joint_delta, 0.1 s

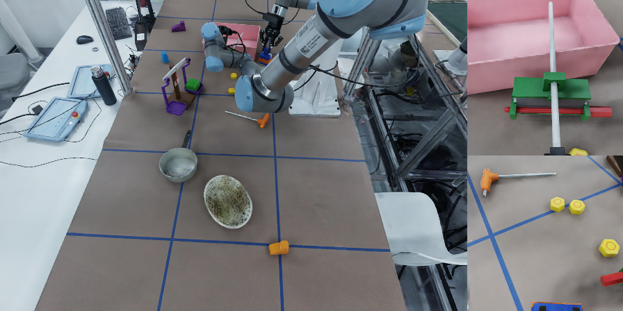R joints 7 -101 124 -39 80 23, 242 -228 138, 27 47 -84, 87 -50 0, 29. L joints -33 -153 -55 -138 -131 22, 461 -155 122, -17 -54 -83, -96 29 0, 15. Camera 366 1136 1015, 2 -59 -81, -100 -4 0

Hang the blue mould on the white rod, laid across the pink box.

R619406569535632439472 L500500500500500500485
